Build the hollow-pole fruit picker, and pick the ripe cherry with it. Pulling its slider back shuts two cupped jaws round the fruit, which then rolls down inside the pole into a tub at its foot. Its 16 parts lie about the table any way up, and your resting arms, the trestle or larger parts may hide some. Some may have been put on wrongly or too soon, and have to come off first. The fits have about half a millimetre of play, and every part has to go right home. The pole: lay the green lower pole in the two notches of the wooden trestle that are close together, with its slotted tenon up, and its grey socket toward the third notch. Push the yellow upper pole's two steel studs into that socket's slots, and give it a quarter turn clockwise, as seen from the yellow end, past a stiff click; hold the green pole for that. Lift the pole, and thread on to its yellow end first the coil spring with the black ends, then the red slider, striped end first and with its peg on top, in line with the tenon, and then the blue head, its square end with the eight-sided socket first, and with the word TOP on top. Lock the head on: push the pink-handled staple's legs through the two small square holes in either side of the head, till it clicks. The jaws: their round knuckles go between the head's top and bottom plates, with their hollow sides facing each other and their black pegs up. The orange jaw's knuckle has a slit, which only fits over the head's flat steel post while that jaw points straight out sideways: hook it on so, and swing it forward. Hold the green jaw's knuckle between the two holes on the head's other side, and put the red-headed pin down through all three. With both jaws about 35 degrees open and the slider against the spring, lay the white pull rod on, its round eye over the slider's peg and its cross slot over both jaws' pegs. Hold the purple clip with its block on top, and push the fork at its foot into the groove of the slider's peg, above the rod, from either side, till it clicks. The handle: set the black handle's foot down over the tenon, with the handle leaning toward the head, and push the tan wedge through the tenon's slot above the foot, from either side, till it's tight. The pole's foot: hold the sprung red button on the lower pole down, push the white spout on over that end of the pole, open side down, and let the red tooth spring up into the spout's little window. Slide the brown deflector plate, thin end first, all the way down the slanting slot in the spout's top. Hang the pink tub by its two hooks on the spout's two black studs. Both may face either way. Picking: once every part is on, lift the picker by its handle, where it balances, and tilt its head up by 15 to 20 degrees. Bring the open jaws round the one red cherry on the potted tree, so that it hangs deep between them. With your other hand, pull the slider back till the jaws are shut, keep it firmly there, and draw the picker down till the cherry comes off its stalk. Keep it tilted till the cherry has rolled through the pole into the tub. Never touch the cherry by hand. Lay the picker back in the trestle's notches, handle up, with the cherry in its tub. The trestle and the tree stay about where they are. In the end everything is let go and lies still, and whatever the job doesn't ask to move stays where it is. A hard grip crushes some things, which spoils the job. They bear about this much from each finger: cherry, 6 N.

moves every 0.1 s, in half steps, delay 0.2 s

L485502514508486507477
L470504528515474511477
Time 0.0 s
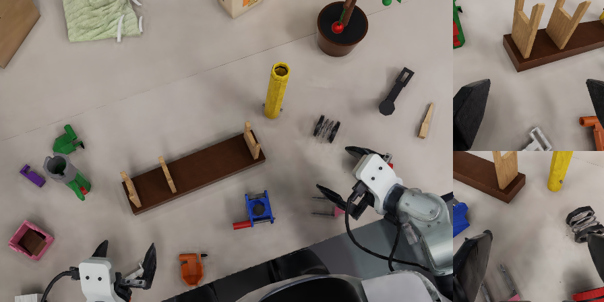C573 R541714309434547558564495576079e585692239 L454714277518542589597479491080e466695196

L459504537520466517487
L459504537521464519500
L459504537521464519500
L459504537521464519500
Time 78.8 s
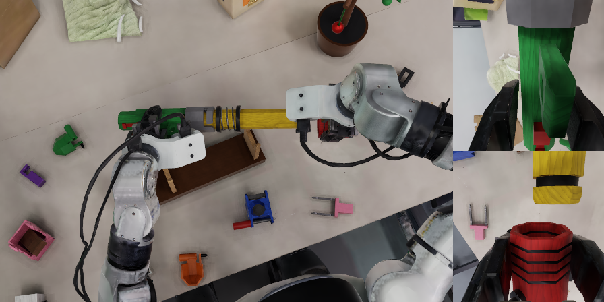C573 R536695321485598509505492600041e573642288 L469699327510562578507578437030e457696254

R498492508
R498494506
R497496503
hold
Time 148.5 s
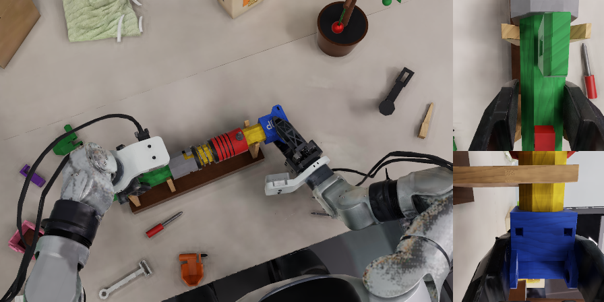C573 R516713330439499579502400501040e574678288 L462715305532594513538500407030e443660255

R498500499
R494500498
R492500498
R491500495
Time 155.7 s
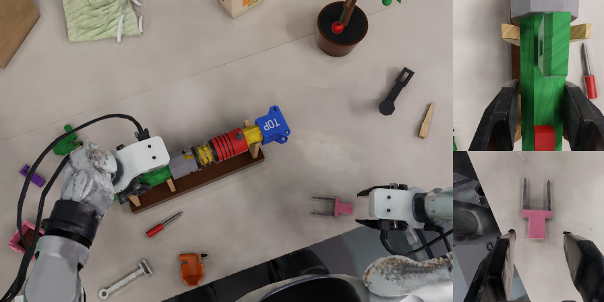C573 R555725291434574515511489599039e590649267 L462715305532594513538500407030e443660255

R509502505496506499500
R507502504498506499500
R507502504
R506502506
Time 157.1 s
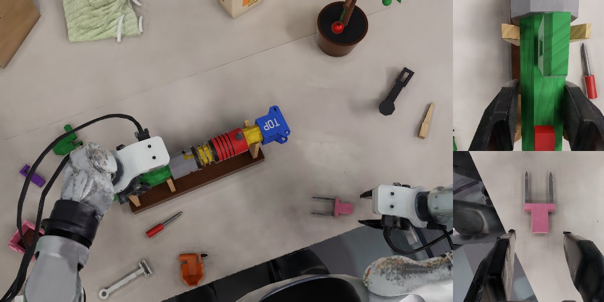C573 R555726292434574514513493599039e590651268 L462715305532594513538500407030e443660255

R495512503502498501500
R495512503
R493512502
R489512501
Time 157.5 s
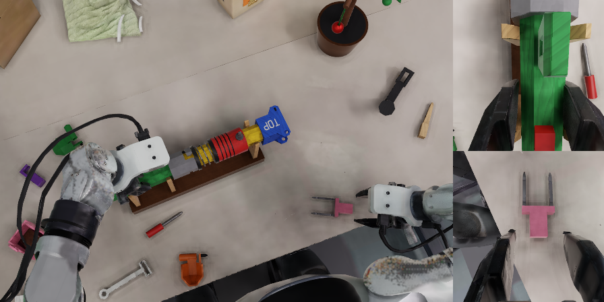C573 R554728293433573514513493599039e590653270 L462715305532594513538500407030e443660255

R489514501
R489514501
R489514501
R489514501
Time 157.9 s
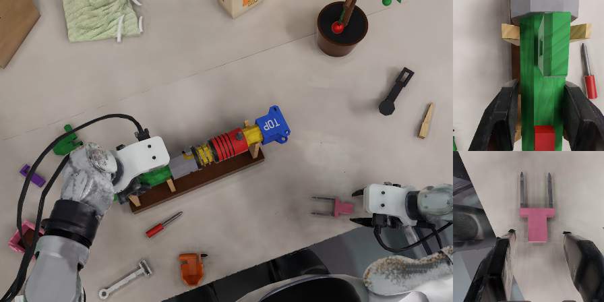C573 R552730293433573515514493599039e590655271 L462715305532594513538500407030e443660255

R487514500
R491510501
R494506500
hold
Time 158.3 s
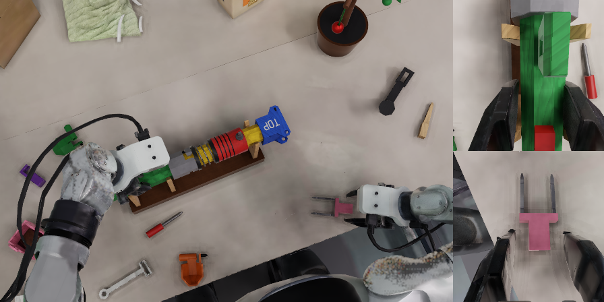C573 R551733293433573515514493599039e590657273 L462715305532594513538500407030e443660255

hold
hold
hold
hold
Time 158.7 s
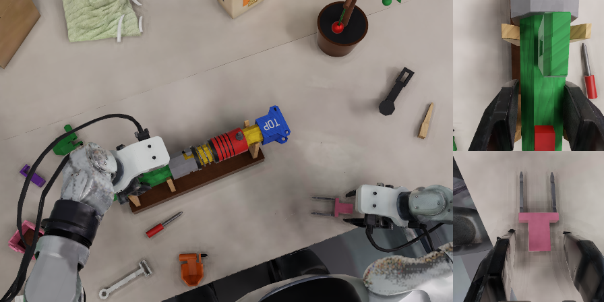C573 R551733293434573515514493599039e590657273 L462715305532594513538500407030e443660255

hold
hold
R500500500500498500462
R500500500500500500462
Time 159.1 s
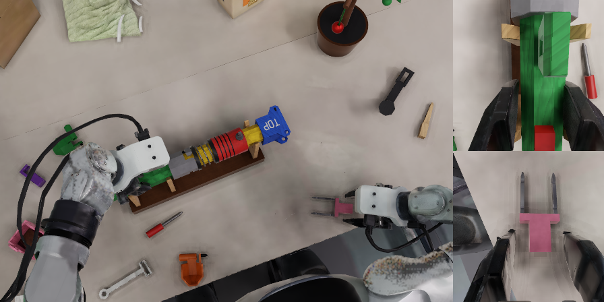C573 R550733293434573514513493599039e590657273 L462715305532594513538500407030e443660255

R500500500500500500477
R500498500500500500484
R502500501500500500484
R502500501500500500484
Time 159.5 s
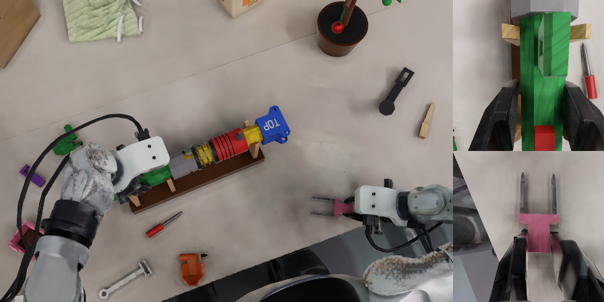C573 R550733294433573514513492599018e590656273 L462715305532594513538500407030e443660255

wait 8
R494468500494504506490
R489436503486508512490
R477442505479516520490
R468466507470520526490
R468484507467524529490
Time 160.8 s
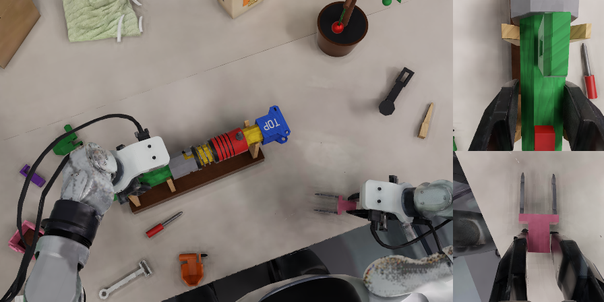C573 R550726294431571513517499599018e590654271 L462715305532594513538500407030e443660255

R473486512467526529490
R477488513468526527490
R475488513468526527490
R477488512468526527490
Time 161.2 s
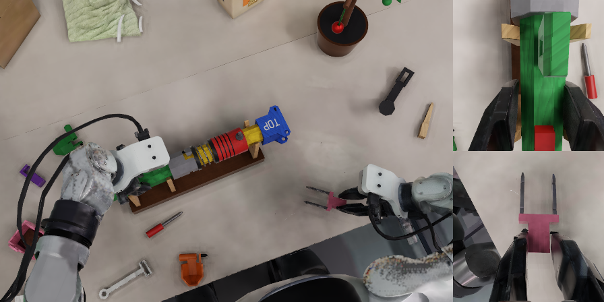C573 R544723295420560509527522594018e590655272 L462715305532594513538500407030e443660255

R477488512468524527490
R477488513468524527490
R477488513468524527490
R477488513468526527490
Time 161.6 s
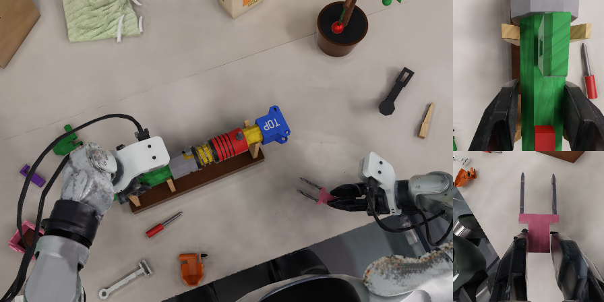C573 R540721296413548510533544583018e589658274 L462715305532594513538500407030e443660255

R475486513468524527490
R474486515468524527490
R475486513468524527490
R475486513467524529490e504522495
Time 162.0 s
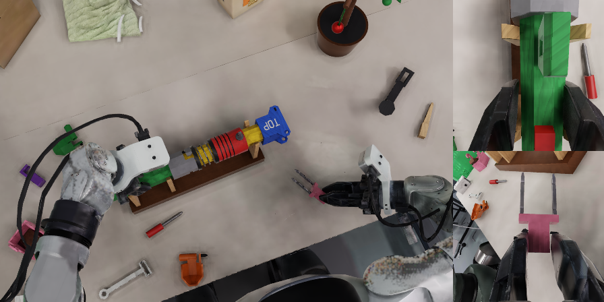C573 R536719298408536514536564568018e589662275 L462715305532594513538500407030e443660255

R473484512467524529490e509528484
R470480515469522530490
R465472524475522532490
R464470526475522532490
